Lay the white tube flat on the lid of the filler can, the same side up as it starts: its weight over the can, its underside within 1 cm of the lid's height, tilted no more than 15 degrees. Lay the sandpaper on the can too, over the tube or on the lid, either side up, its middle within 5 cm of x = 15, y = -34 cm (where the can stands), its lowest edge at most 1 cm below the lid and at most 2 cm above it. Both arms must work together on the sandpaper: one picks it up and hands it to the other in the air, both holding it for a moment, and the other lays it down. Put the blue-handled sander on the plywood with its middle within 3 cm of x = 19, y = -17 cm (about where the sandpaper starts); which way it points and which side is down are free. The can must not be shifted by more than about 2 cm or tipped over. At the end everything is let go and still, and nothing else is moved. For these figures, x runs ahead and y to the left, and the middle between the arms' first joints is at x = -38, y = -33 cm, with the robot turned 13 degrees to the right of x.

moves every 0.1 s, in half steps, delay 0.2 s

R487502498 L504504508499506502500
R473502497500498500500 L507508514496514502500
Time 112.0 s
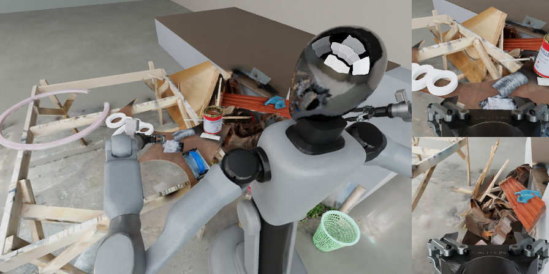C545 R684666457445558560572496570102e702635331 L441667416511557582599502486101e459627273

R438506493498494499495 L515520529491528506500
R410510491498492499495e498480482 L517526540489536509500e440452573
R380512486499490497491e497476479 L521528548486540510493e435452591
R367520480498488496493 L519530548485542512493
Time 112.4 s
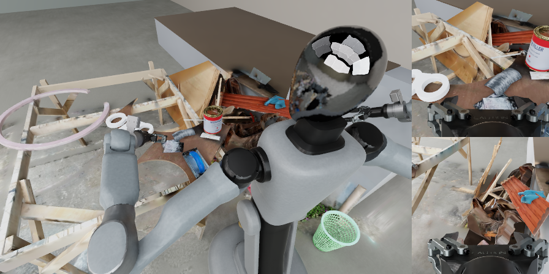C545 R676667457444558559571496571100e702635329 L444670420521561577595504470101e453624280

R358518479497486498491 L519528551486544510492
R359516481497488498493 L516528551486544510495
R359514481499488497491e509478511 L515528550488542511494
R356512479499486497493e515468524 L518530550488542511500
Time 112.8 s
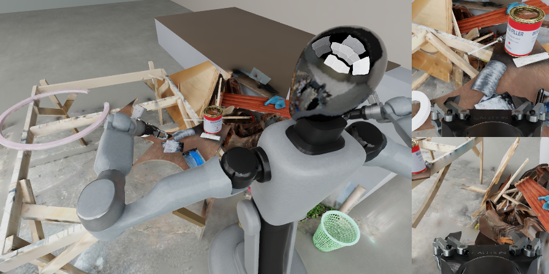C545 R651670454442560555566496575090e702633327 L450675430539570559580506440093e442616301

R358518476495486497491 L517532547486542510495
R358518476497486498493 L516532549486540510500
R358514479499486497491e523470570 L507524536490528508500
R360514477497488498493e526458591 L502516523494516506500
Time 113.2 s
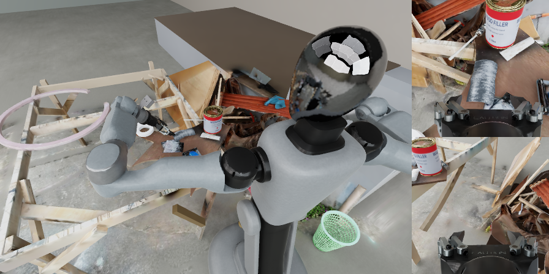C545 R624673451439562550561495579079e704629334 L454681440550578538555505417087e437613326

R360518473495486497490 L496508509496506502500
R363518475498486496493 L498504503
R364516478499486497491 L496502499
R363516475497486498494
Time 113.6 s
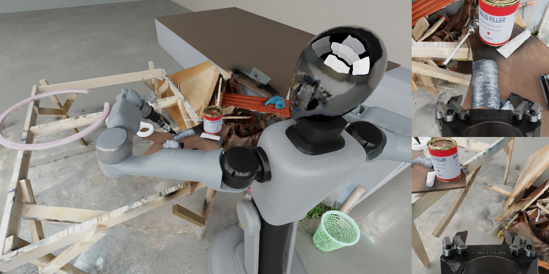C545 R596676448437564545555496583069e708622354 L455683444551581529546503411086e437611338

R365518476498488496491
R367518477498488496493 Le501488503
R368518475498486496490 Le501486503
R371520482499488494493
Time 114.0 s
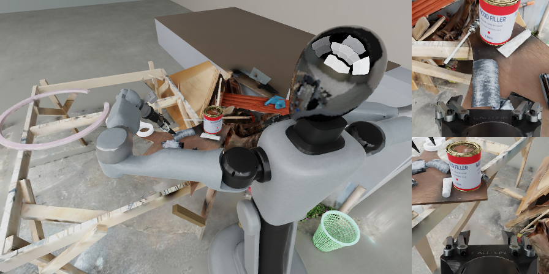C545 R568679444435565539549496587059e703612389 L455683444551581529546502411086e437611338

R370516484498488496491
R370514484499488497494e365486629
R384514491499492497492
R394512490498492499494
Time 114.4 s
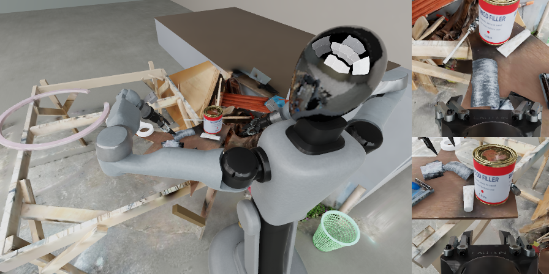C545 R541683440434568533541496591048e681603422 L455683444551581529546502411086e437610339

R428506496500494500495
R455504499
R480502501
R493500500
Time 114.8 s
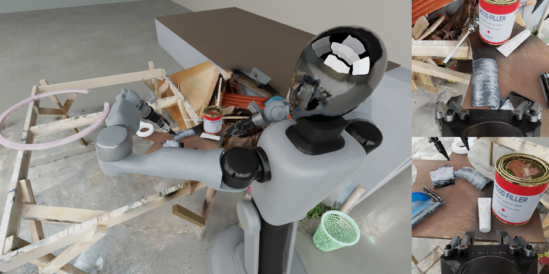C545 R523685438433568529537496593041e661603436 L455683444551581529546502411086e437610339

hold
hold
R492506504 L506510502
R485514509 L511518505
R471528515 L524536507
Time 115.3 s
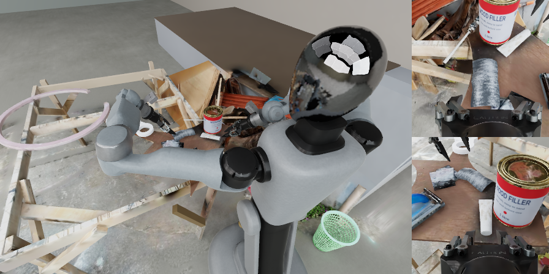C545 R522685438433568529536496593041e658604438 L455684445551581529546503411086e437610339

R462540518 L531548511
R465542517 L533548508
R470540516 L529542507
R475532512 L523532505
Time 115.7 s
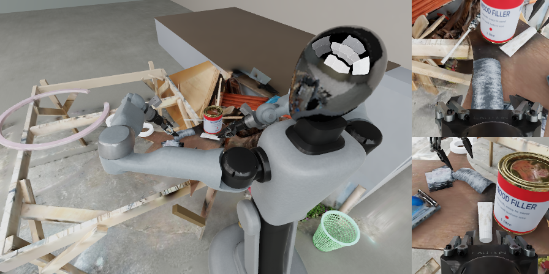C545 R515690441433568529537496593041e652606441 L459691447551581529546503411086e437611341

R480526508 L519528503
R488516504 L513518502
R493512503 L510512499
R497508501498498499460 L506506499500500500460
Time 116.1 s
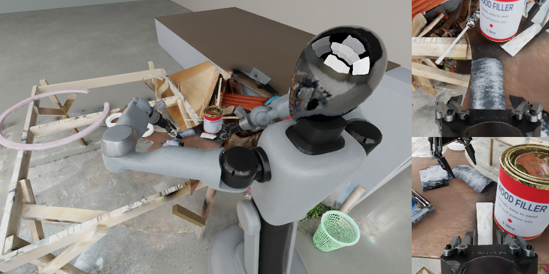C545 R511696443433568529537496593041e646609443 L463696449551581529546503411086e437613343

R498504499498498499460 L504504498500500500460
R500502500501500498471 L502504497500500500460
R500502500501500498472 L501504496497500501460
R501502498500500500472 L501502496497500501460
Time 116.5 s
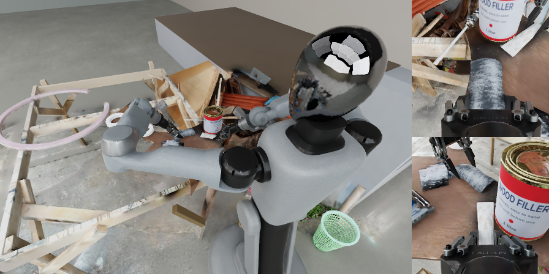C545 R510697443433568528536497593028e645610443 L463697449551581529546503411064e437613344

L501502498500500500460
R501492496 L501492498
R499484494 L501482498
R495456489500496500490 L500456500
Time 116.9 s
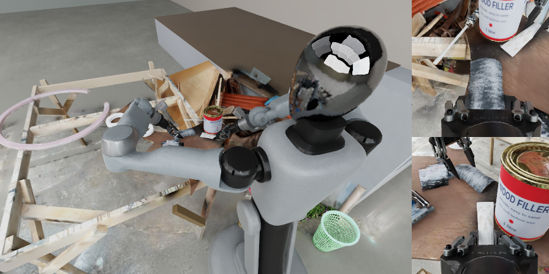C545 R510697443433569529536497593028e645609443 L464697449551581529546503411064e437613344

R492430487502494501490 L501434503
R493400493503484502490 L503404502502506501490
R496384495502474501490 L507386500500510500490
R495368508502472504490 L508376503503510499490
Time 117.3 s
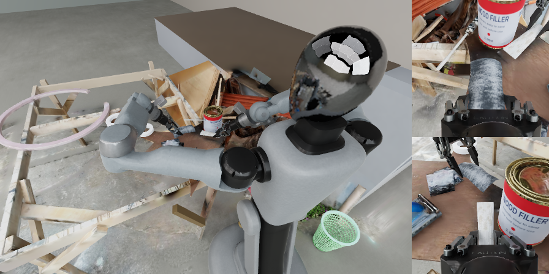C545 R510688440433570525532497595028e647604442 L464688448551581528545502411064e437610342

R495366511502472504490e525408466 L506380502502512501490
R502390544503462502490e515416469 L504400501502510501490e507456512
R510416576504452501490 L505416503503508499490e509456511
R520468609503456499490 L500450500
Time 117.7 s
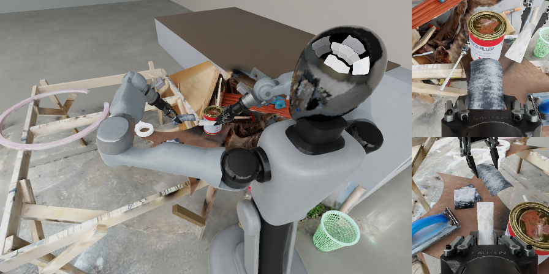C545 R510666437428569510513498599028e652591438 L465667446553581523538502408064e438605343

R519500620502460501490e452492514 L499470502500502500490
R516518606500472500490e445500519 L500484500
R512518587503478499490 L501492503
R506508557502486501490 L501496503e504480501
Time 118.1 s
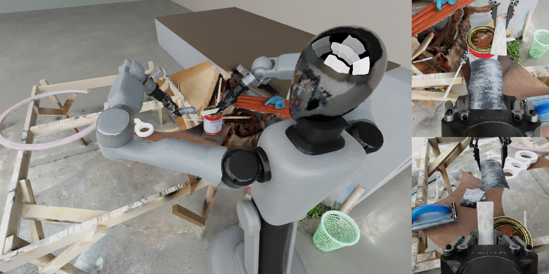C545 R514658454429568483474497596028e648585437 L466655447554581522534502406064e439599344

R504508538500494500490 L501496503e506476502
R501502517 L496498502
R498502506
hold
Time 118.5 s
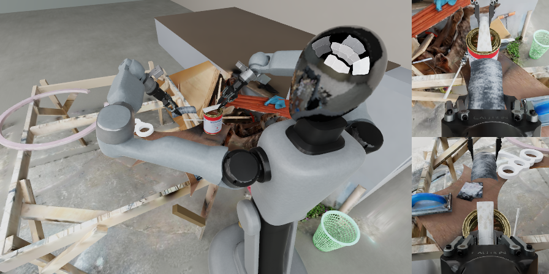C545 R516660463431568476465497594028e641587440 L466654447555581522534502406064e439596344

hold
hold
hold
hold
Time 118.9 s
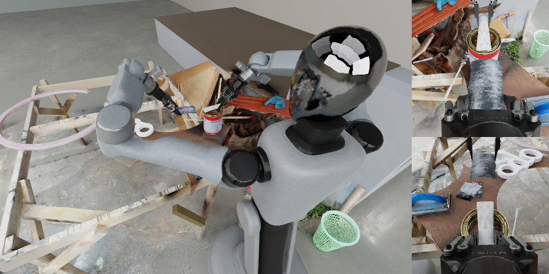C545 R516660464431568476465497594028e640587440 L466654447554581522534502406064e439596344

hold
hold
R500510500
R500522500
R500522500
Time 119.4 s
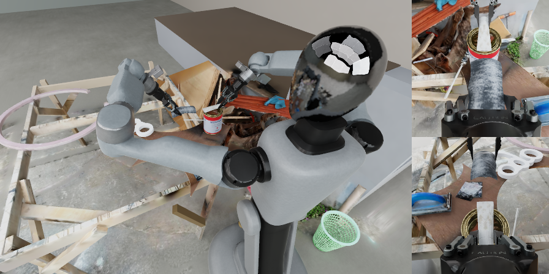C545 R516660464431568476465497593028e640587440 L466654447554581522534502406064e440596344

R501516498
R500506500500498500520
R500502500500500500520
R500498500500500500517
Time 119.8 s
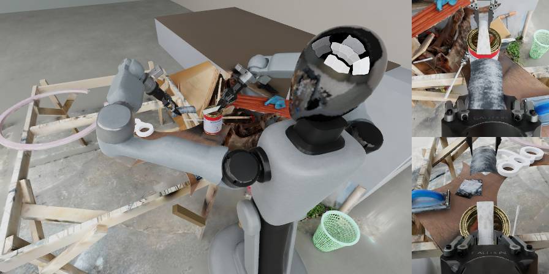C545 R516664464431568476464497593029e640589441 L466654447554581522534502406064e440596344

R500496500500500500506
R498486499500500500508
R496474499500500500507
R480452494500500500522
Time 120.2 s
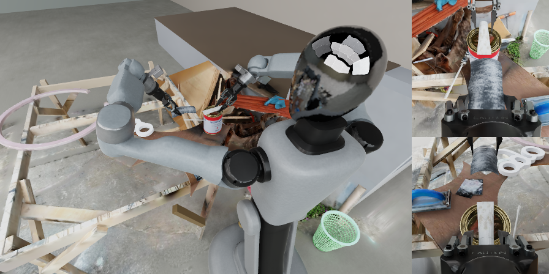C545 R516664464431569476464497593048e639588441 L466654447554581522534502406064e440596344

R463434487501500498519
R426448471504502498522
R398470459505502496513
R392492450502500494512
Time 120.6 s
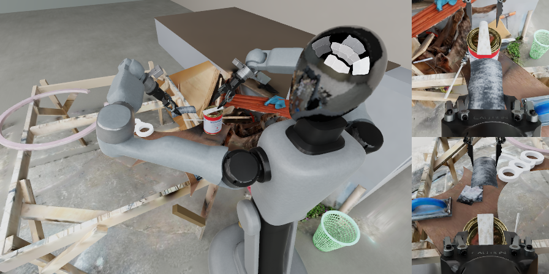C545 R510655462432570477465497594070e635585440 L466654447554581522534502406064e440596344

R393498459502500497507
R410504470
R422510473
R440508482
